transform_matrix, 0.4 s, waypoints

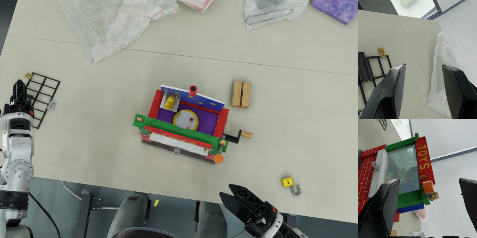R 166 -111 208, 50 87 -2, 24 -12 96, 59. L 323 409 124, 86 43 -29, 47 -42 77, 35. Camera 141 -16 837, 24 4 -97, 17 -98 0
right matrix: -0.831 0.242 0.500 0.166 0.486 -0.118 0.866 -0.111 0.269 0.963 -0.020 0.208; gripper: 0.059
left matrix: -0.209 0.471 0.857 0.323 0.800 -0.422 0.427 0.409 0.562 0.775 -0.289 0.124; gripper: 0.035

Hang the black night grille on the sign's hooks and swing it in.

right matrix: -0.832 0.241 0.500 0.166 0.487 -0.117 0.866 -0.111 0.268 0.963 -0.020 0.208; gripper: 0.060
left matrix: -0.183 0.704 0.687 0.307 0.933 -0.096 0.347 0.432 0.310 0.704 -0.639 0.059
